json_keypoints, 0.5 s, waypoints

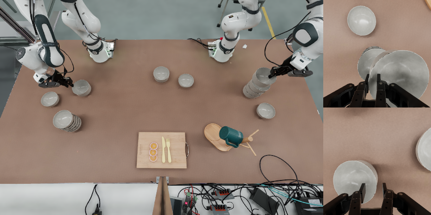R 336 -685 92, -2 14 -99, 3 -99 -14, 41. L 349 720 230, -1 -14 -99, 5 -99 14, 19. Camera 875 6 1047, -35 0 -94, 0 100 0
{"right": {"points": [337.4, -702.2, 210.6, 334.7, -655.1, 96.1, 336.3, -715.3, 87.5]}, "left": {"points": [349.6, 736.7, 349.1, 349.5, 700.7, 233.0, 347.7, 739.0, 227.6]}}

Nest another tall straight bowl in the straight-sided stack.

{"right": {"points": [337.4, -702.2, 210.6, 334.7, -655.0, 96.2, 336.4, -715.5, 87.5]}, "left": {"points": [348.5, 770.0, 325.3, 345.4, 743.2, 208.0, 345.0, 763.0, 205.2]}}
